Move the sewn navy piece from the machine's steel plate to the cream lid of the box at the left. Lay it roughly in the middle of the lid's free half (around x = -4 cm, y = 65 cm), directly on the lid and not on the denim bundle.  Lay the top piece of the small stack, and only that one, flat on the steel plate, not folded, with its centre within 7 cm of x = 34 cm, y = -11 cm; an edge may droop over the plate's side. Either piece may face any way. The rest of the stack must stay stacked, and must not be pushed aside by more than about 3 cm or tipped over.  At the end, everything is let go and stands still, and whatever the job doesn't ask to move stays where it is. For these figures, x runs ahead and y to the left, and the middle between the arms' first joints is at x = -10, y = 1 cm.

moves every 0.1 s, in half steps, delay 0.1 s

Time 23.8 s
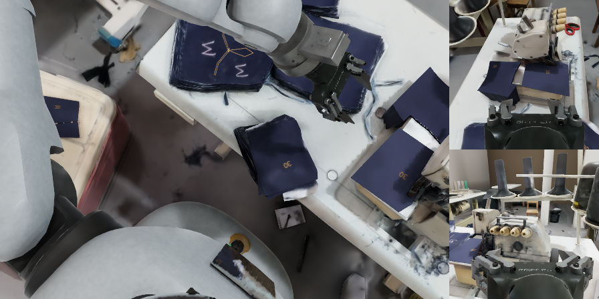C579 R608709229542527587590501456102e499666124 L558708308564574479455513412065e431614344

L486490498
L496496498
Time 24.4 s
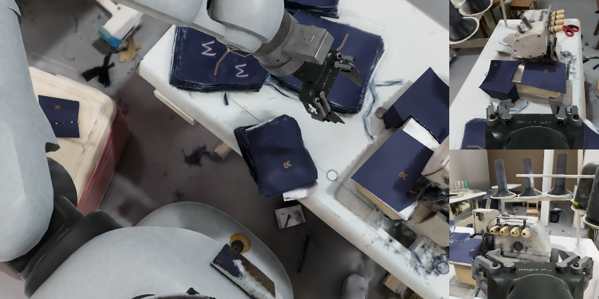C579 R608709229542527587590501456102e499666124 L555707308565573479456514411069e426613343

hold
hold
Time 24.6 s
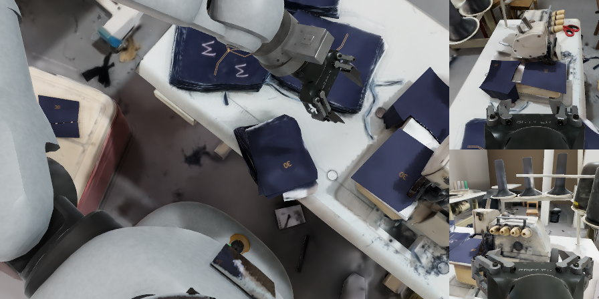C579 R608709229542527587590501456102e499666124 L555707308565573479456514411069e426613343

hold
hold
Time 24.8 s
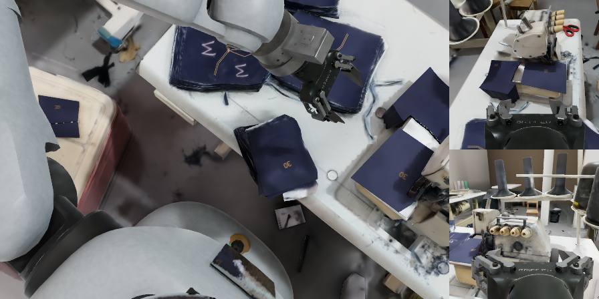C579 R608709229542527587590501456102e499666124 L555706308565573479456514411069e426613343

hold
hold
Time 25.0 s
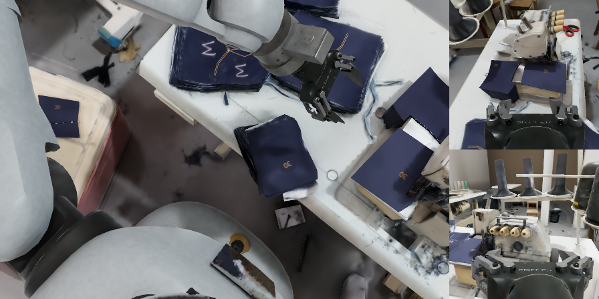C579 R608709229542527587590501456102e499666124 L555706308565573479456514411069e426613343

hold
hold
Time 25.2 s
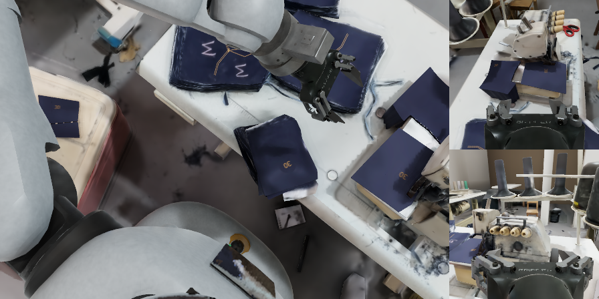C579 R608709229542527587590501456102e499666124 L555706308565573479456514411069e426613343

done
